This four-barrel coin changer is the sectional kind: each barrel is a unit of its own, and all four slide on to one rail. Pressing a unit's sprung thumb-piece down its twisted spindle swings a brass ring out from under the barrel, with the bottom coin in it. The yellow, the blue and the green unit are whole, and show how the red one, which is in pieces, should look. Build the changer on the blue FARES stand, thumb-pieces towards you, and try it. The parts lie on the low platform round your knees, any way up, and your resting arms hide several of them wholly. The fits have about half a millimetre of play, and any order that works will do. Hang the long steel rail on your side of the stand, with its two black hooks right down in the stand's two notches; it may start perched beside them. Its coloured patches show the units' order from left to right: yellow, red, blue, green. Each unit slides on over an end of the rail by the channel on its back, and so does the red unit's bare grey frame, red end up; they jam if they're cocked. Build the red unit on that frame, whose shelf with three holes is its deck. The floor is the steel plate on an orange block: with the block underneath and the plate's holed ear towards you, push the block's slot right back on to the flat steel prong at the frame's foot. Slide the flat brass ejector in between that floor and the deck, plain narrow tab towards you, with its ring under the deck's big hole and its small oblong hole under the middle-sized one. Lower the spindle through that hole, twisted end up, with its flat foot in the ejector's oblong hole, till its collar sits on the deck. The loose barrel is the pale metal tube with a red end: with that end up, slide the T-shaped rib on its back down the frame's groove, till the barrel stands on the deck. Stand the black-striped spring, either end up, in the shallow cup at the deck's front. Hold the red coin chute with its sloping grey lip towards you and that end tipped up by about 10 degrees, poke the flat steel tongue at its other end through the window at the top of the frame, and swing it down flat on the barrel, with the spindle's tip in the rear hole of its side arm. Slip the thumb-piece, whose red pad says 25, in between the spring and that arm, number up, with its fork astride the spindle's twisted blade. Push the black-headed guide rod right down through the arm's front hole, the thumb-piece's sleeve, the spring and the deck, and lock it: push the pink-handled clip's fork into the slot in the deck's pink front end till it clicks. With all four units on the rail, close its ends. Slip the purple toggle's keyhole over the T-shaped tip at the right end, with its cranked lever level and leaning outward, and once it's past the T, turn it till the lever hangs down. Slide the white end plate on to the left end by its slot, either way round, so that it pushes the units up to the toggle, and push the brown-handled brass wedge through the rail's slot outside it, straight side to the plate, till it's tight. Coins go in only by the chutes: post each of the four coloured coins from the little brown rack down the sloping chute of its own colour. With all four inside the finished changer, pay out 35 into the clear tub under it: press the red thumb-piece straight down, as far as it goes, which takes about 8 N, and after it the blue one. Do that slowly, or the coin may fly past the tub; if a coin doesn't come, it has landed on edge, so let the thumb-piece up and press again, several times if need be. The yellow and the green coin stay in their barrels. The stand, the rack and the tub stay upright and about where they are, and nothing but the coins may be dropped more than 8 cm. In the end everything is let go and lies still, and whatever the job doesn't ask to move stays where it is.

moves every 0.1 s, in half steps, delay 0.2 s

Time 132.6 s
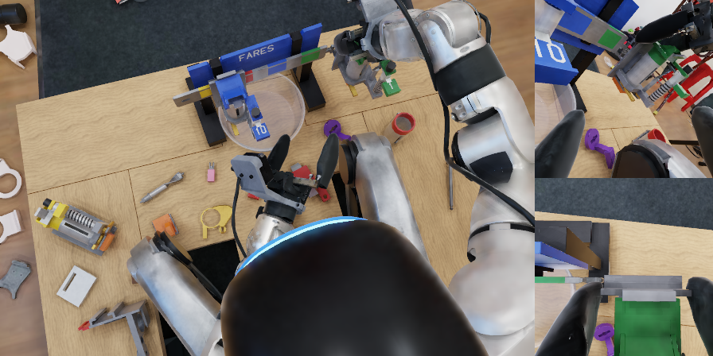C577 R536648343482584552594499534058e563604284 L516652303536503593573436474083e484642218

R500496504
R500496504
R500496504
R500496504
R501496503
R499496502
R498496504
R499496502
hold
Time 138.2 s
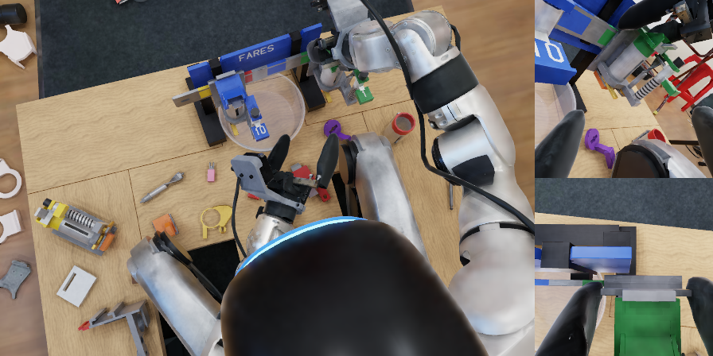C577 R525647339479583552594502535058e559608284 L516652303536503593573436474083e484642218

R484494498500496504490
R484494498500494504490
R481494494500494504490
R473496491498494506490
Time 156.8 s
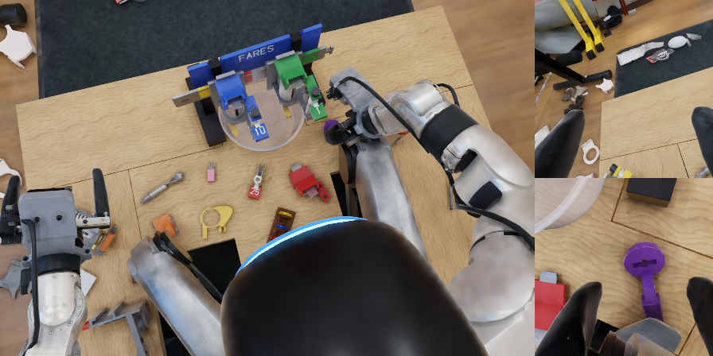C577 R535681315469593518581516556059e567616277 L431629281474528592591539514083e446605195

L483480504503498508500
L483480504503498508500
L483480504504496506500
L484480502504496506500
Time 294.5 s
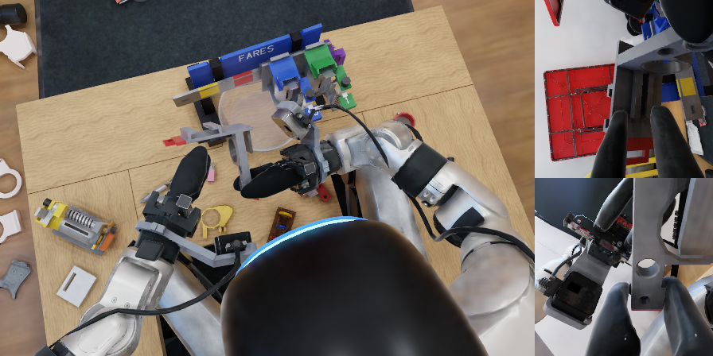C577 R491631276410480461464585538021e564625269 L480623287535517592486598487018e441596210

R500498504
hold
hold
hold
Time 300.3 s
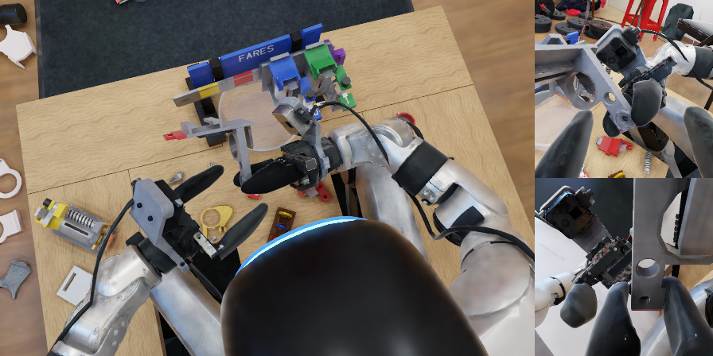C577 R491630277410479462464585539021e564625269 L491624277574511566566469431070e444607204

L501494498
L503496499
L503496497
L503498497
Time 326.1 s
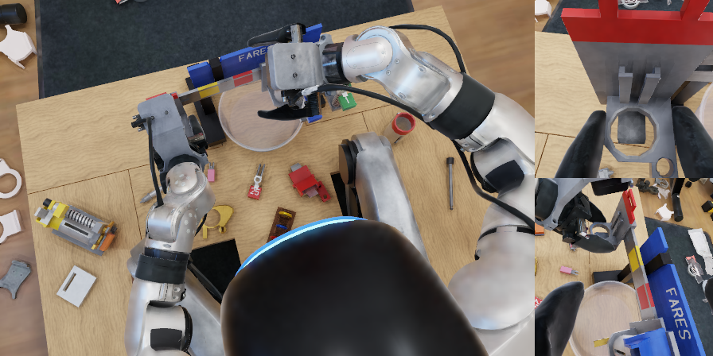C577 R496629316419558512489465593085e568605281 L460664311472559576594500535049e465632232

L494500498
L494500498
L496500498
L496500498
L496500498
L496500498
L496500498
L496500498
L502500501503502499490
L507498503
L511498505503504499490
L515498506
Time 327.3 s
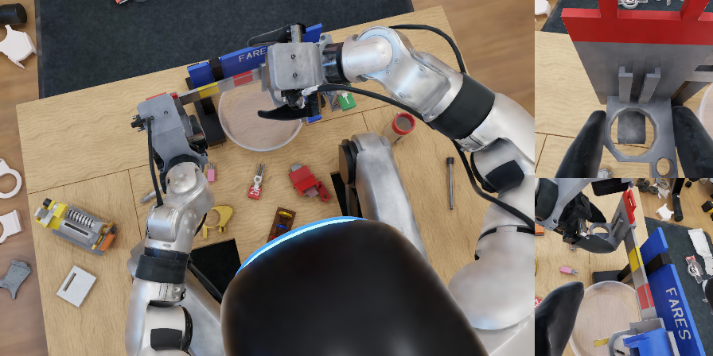C577 R496629316419558512489465593085e568605281 L460664311472559576594500535049e465632232

L520496508502504496490
L522496509502506494490
L526496511502506494490
L528496511502504496490
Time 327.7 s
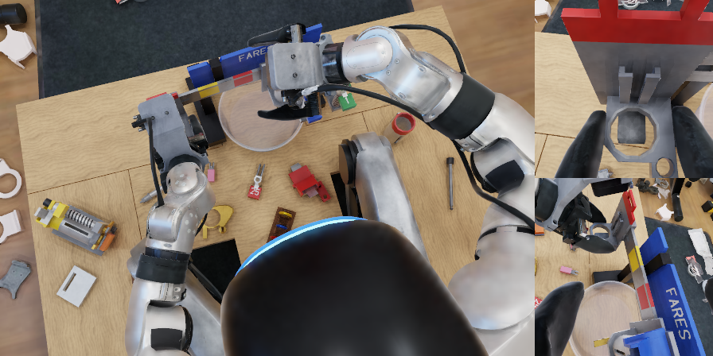C577 R496629316419558512489465593085e568605281 L461664311472559576594500534049e465633233

L528496511
L524496510
L524496510
L526496511
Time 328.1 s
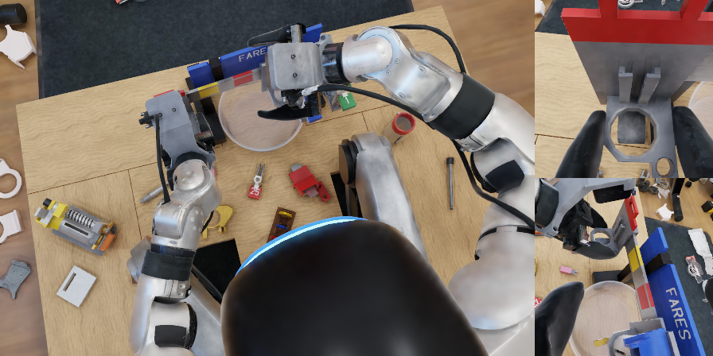C577 R496629316419558512489465593085e568605281 L464664312473559576594499534049e467633234

L528496511
L526496511
L526496511
L520496508
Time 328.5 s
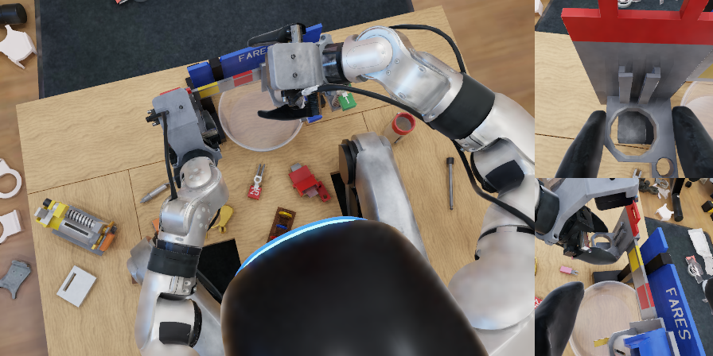C577 R496629316419558512489465593085e568605281 L466664313473559576594499534049e468633235

L517496507
L515496506
L515496506
L515496506
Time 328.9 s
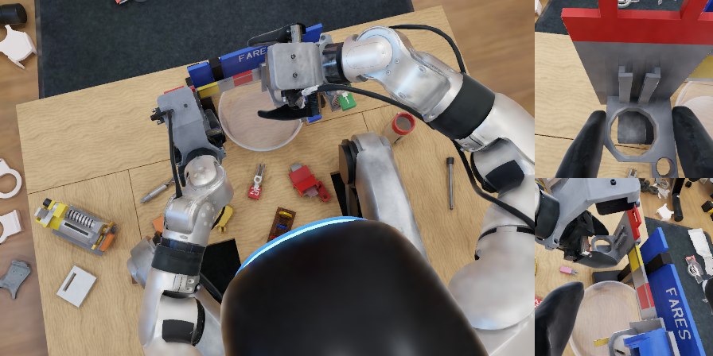C577 R496629316419558512489465593085e568605281 L467664314472559576594500534049e468633235

L515496506503504499490
L515496506503504499490
L515496506503504497490
L520496508503504497490
L527496509503504497490
L530494510503506497490
L527494509501506498490
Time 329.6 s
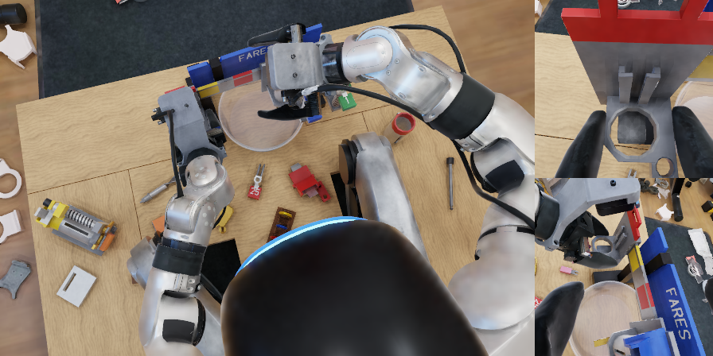C577 R496629316419558512489465593085e568605281 L468664314472559576594499535049e469633236

L529494510501506498490
L532496511502506496490
L534496512503506497490
L530496512503504497490
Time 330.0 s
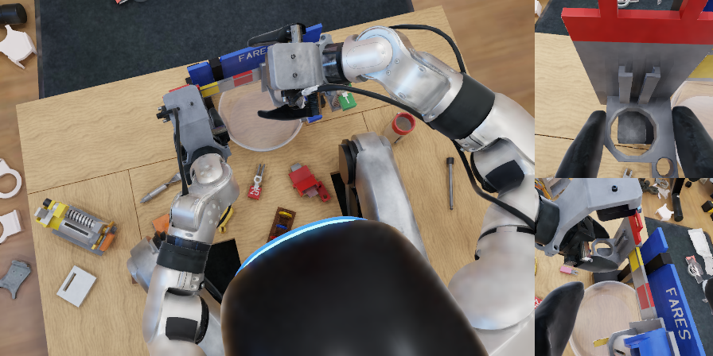C577 R496629316419558512489465593085e568605281 L469663314472559576594500534049e470633237

L530494512503504497490
L530494510503506497490
L532494511503506497490
L530494510503506497490
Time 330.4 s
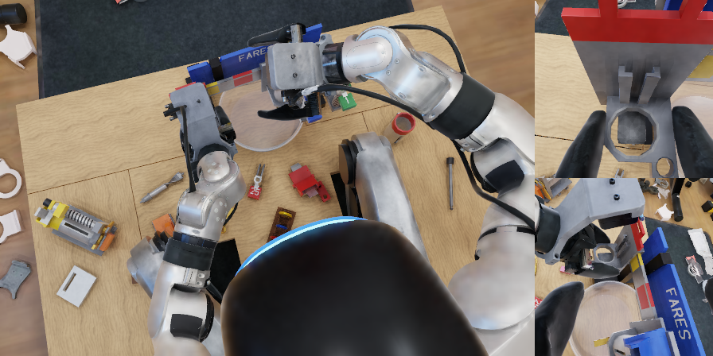C577 R496629316419558512489465593085e568605281 L471664315472559576594500535049e471633238

L527494509502506496490
L523494507502506496490
L523494507503506497490
L520494508503506497490
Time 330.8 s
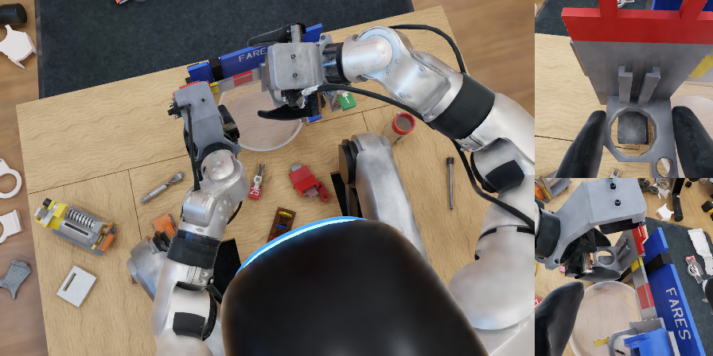C577 R496629316419558512489465593085e568605281 L473664316472559576594500535049e472633238

L520494508503506497490
L523494507503506497490
L521494506503506497490
L521494506503504497490
L515496506
L507498503501502498490
L504498502
L500500500500500500490
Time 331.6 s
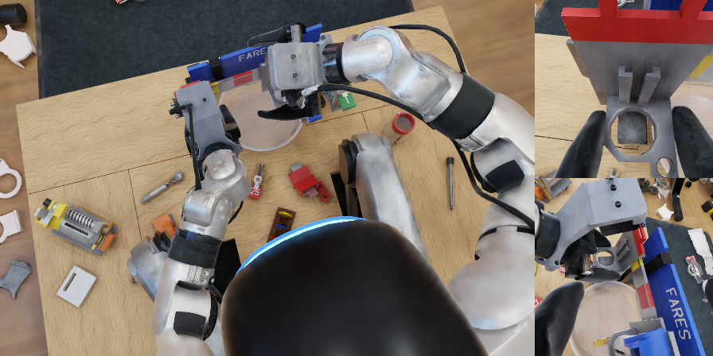C577 R496629316419558512489465593085e568605281 L473664316472559576594500535049e472633238

hold
hold
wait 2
L502498501500500500514
L502498501500502500512
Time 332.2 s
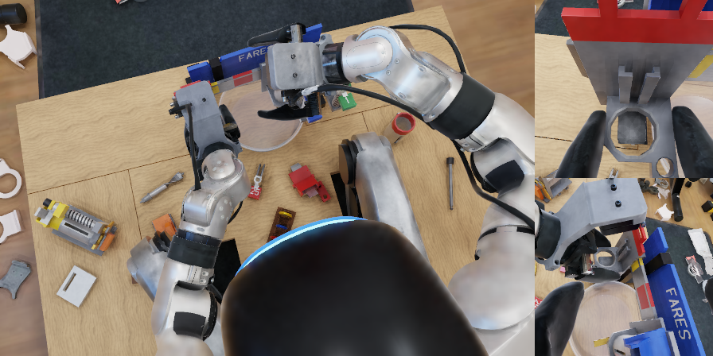C577 R496629316419558512489465593085e568605281 L473664316472559576594500534049e472633238

L502500501500502500509
hold
hold
hold
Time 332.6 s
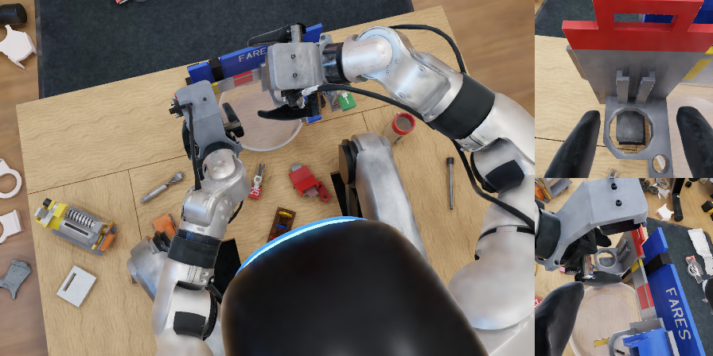C577 R496629316419558512489465593085e568605281 L473663316473559576594499534059e472633238

hold
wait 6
L508482475
L516462450
L504452443498496484471
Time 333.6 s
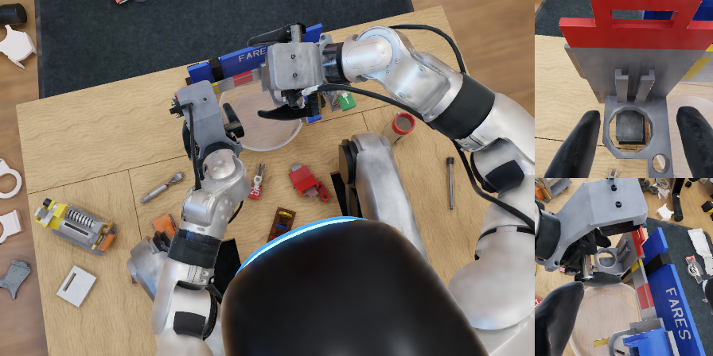C577 R496629316419558512489465593085e568605281 L474663315473559576594500533059e472634237

L483454452494492472471
L464484455482492469483
L457512452472492473500
L458538450464494481500
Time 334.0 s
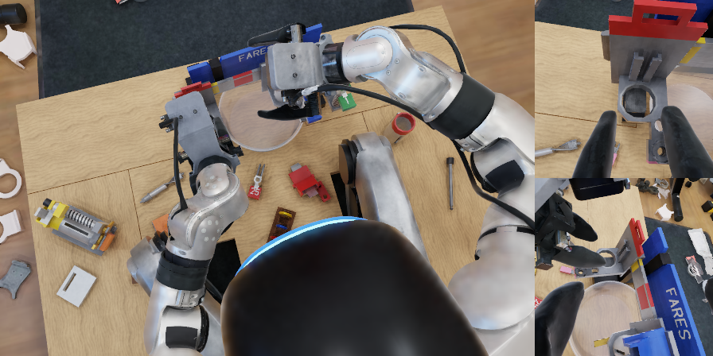C577 R496629316419558512489465593085e568605281 L471656305478567571592490538032e468634232

L462552450460496486500
L466558447458496492500
L467556448458496492500
L471552445458496492500
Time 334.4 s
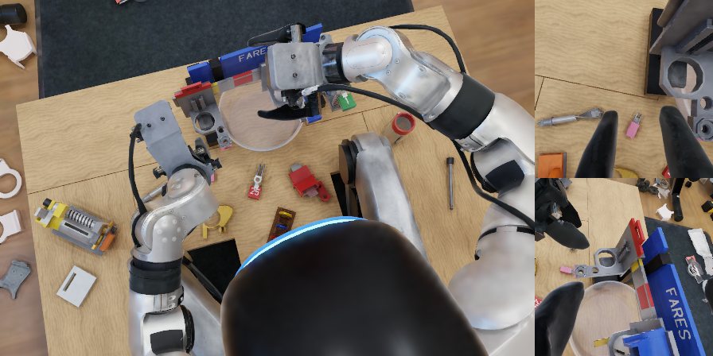C577 R496629316419558512489465593085e568605281 L465663298482581555591492542032e465633232

L470550442458496492500
L471544438459498490500
L474538437460498488500
L483524456473498491500
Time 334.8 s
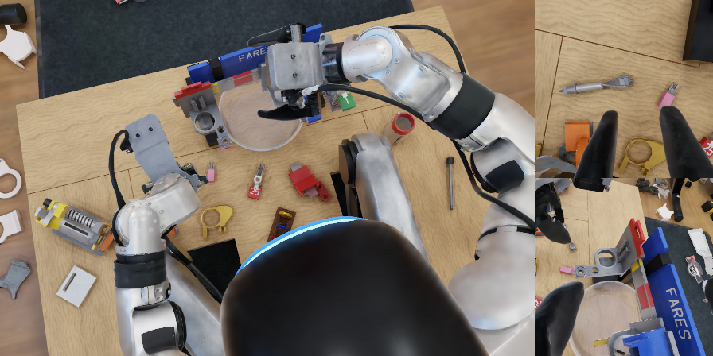C577 R496629316419558512489465593085e568605281 L459673287485594531590500544032e462631232

L489518459476498490500
L486514460478498491500
L485514457477498488500
L491510470484498491500
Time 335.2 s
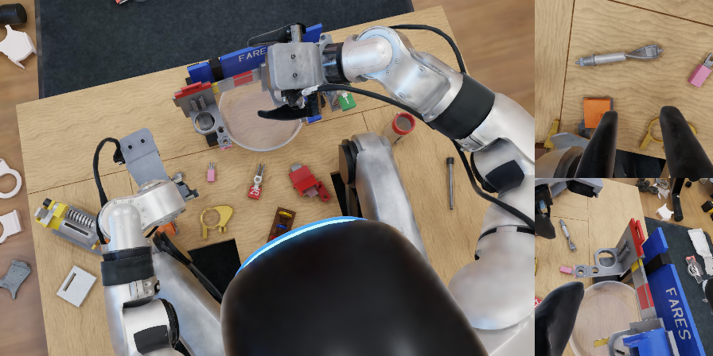C577 R496629316419558512489465593085e568605281 L457676281489598518590502544032e461630233

L493506475487500490500
L493504475489500491500
L493504475488498493500e497498501
L494504478490498494500
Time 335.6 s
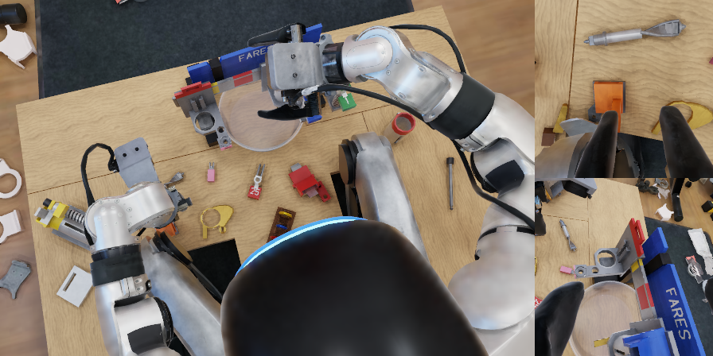C577 R496629316419558512489465593085e568605281 L456677276495599509590501544032e459628233

L495502481490498492500
L495502481492500493500
L493502480492498493500
L493502484493498495500
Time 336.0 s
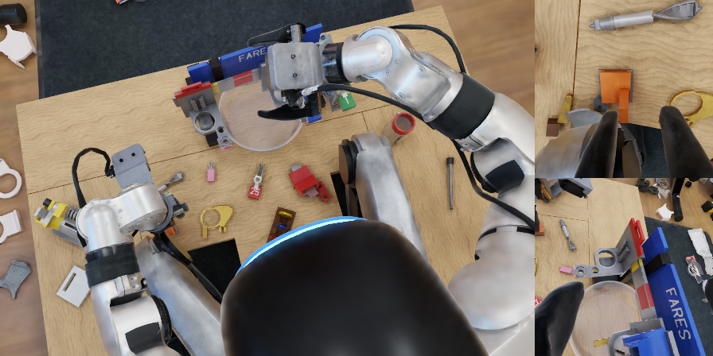C577 R496629316419558512489465593085e568605281 L456677273499600502590500544032e459628234

L496500490
L497500497
L497500497
L495500496
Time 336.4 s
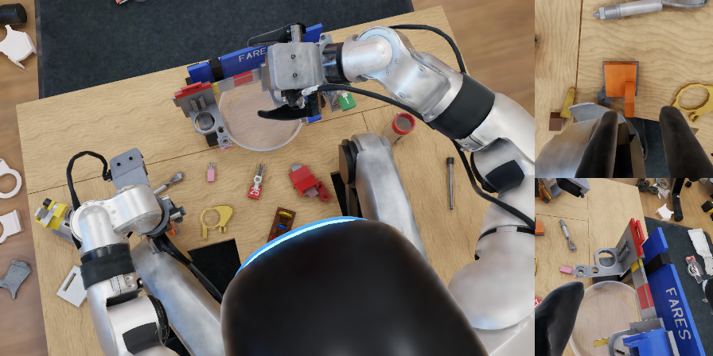C577 R496629316419558512489465593085e568605281 L456678272500600500590500544032e458627234

L495500496
L495500496
L495500496
L495500496
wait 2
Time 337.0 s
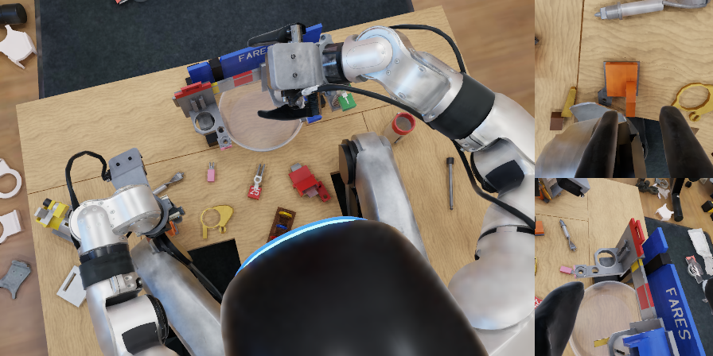C577 R496629316419558512489465593085e568605281 L455678272500600500590500544032e458627234

L495514496503498499500
L495528496
L490532494
L492522494
L494520493
